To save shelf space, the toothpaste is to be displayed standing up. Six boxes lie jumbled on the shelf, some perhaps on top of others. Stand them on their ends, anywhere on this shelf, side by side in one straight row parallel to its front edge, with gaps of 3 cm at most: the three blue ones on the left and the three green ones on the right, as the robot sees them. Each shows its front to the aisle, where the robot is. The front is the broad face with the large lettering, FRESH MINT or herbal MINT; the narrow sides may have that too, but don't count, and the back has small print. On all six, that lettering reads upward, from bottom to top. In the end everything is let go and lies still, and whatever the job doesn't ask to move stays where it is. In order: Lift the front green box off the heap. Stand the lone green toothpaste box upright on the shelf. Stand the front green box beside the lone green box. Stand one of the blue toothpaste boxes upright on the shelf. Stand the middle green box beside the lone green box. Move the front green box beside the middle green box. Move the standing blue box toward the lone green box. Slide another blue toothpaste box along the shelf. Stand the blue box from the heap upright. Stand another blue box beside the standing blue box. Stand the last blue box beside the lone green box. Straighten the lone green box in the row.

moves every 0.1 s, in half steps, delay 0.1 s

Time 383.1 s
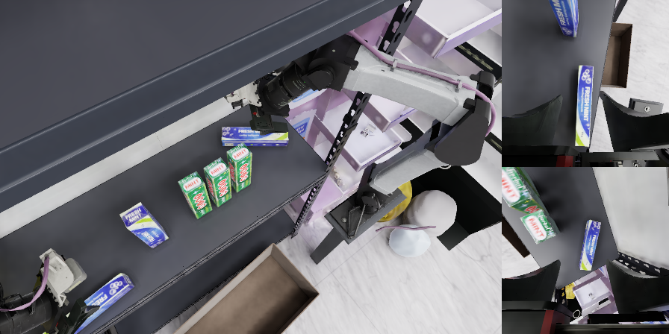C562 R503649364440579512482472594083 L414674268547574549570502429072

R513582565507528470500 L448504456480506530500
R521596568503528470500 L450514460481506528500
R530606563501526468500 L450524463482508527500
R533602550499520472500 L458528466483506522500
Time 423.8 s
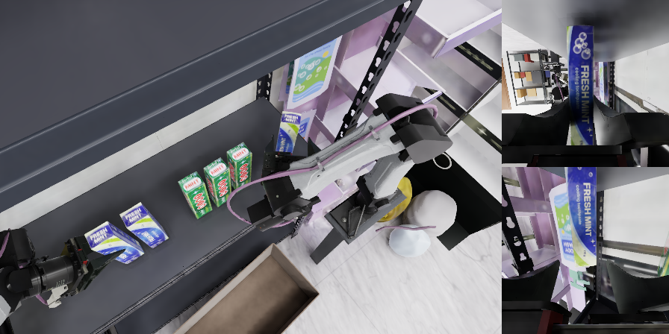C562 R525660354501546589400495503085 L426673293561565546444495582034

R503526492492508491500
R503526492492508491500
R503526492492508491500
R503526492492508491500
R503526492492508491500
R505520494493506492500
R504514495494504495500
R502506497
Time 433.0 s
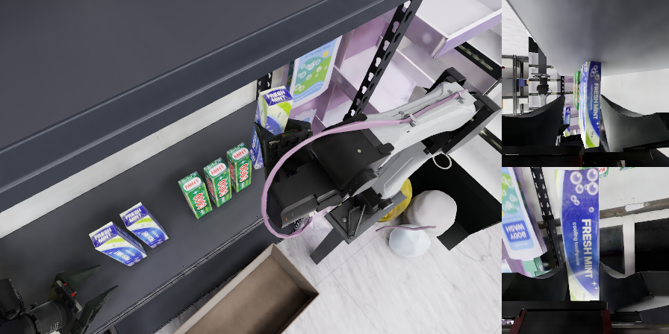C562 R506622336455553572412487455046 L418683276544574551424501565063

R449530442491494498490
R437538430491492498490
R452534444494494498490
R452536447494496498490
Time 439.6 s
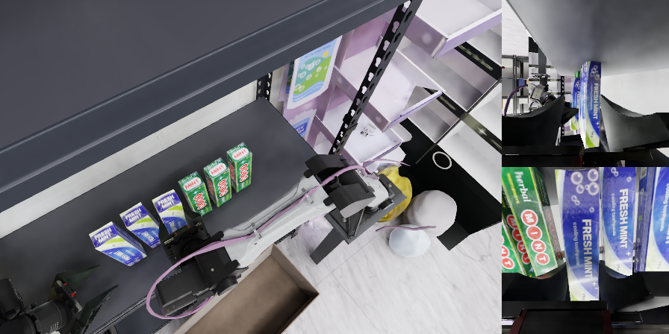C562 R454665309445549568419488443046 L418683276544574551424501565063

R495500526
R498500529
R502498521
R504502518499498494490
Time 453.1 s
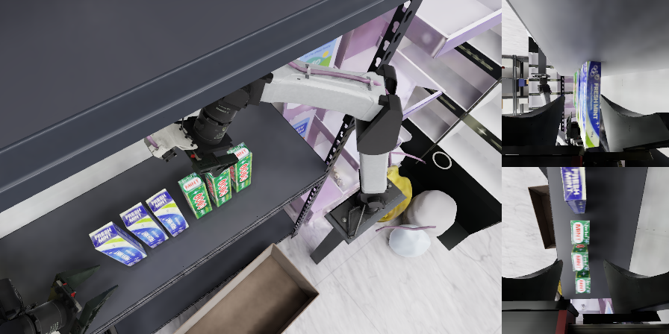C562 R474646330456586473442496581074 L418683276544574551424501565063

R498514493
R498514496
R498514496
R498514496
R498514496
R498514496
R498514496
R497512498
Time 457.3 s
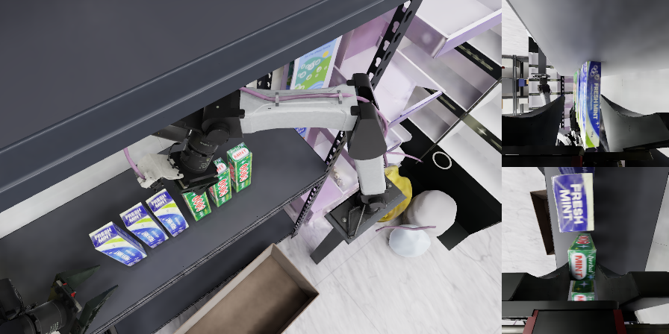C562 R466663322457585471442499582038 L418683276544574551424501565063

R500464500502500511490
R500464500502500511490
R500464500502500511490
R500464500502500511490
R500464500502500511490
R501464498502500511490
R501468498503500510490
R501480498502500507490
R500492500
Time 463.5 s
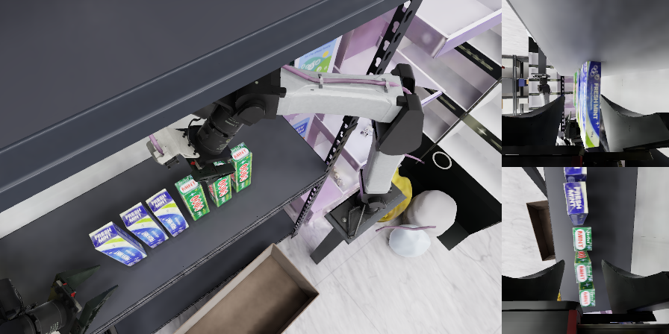C562 R472647326444579474446490584068 L418683276544574551424501565063

R499506502
R500506503
R499506502
R500506500
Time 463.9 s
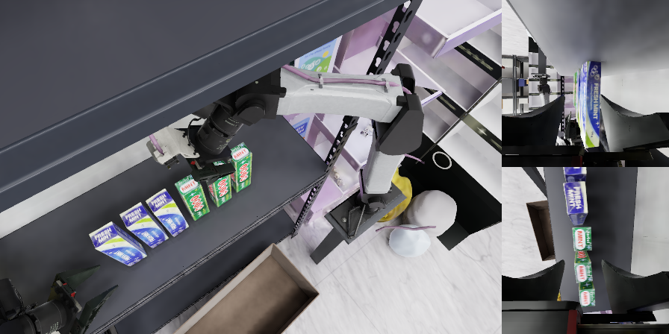C562 R472647326444579474446490584068 L418683276544574551424501565063

R500506500
R500506500
R500506500
R500506500
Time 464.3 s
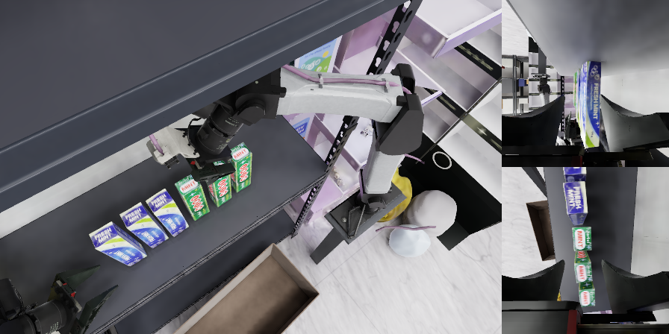C562 R472647326444579474446490584068 L418683276544574551424501565063

R500506500
R500506500
R500506500
R500506500
R500506500
R500506500
done
